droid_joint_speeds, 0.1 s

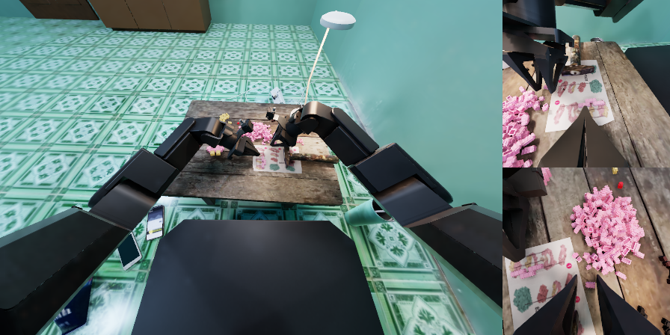R joints -39 24 41 -81 -49 39 70, 582 -67 19, 16 50 -85, 95 -30 0, 29. L joints 36 -19 -37 73 48 -72 -44, 510 2 35, -14 -86 -50, -99 16 1, 0. Torso joints 340. Base. Camera 218 24 439, 50 -1 -86, 1 -100 1

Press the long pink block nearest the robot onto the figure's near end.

[0.00, 0.00, 0.02, 0.01, 0.00, 0.01, -0.04, 0.70, 0.00, 0.00, 0.00, 0.00, 0.00, 0.00, 0.00, 1.00, 0.000, 0.000, 0.000, 0.00]
